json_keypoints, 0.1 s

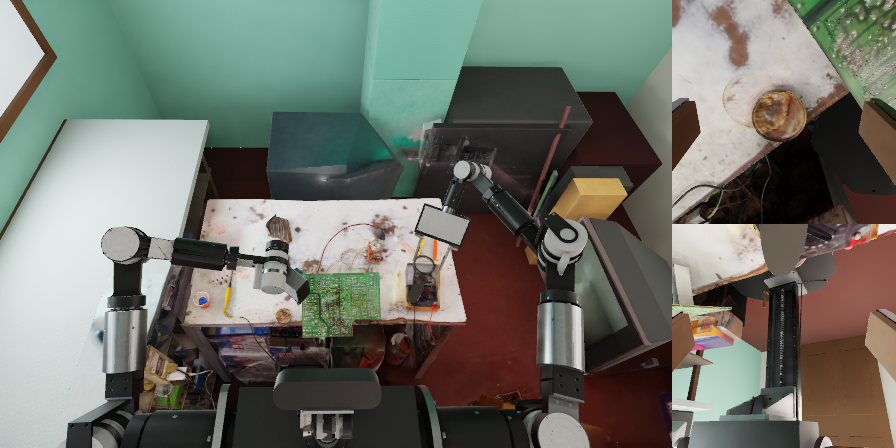R 490 -308 171, -60 27 -75, -41 -91 -1, 74. L 411 112 113, 4 -3 -100, -65 -76 -1, 68. Camera -83 3 1212, 56 -3 -83, -1 -100 2
{"right": {"points": [561.7, -341.4, 261.7, 509.2, -265.6, 171.8, 471.2, -351.3, 170.6]}, "left": {"points": [405.5, 114.9, 232.9, 382.2, 78.1, 112.7, 439.3, 145.5, 113.4]}}

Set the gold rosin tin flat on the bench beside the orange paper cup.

{"right": {"points": [561.8, -341.4, 261.4, 509.2, -265.5, 171.5, 471.1, -351.5, 170.4]}, "left": {"points": [384.1, 137.6, 186.6, 356.7, 103.0, 66.6, 411.5, 172.4, 66.6]}}
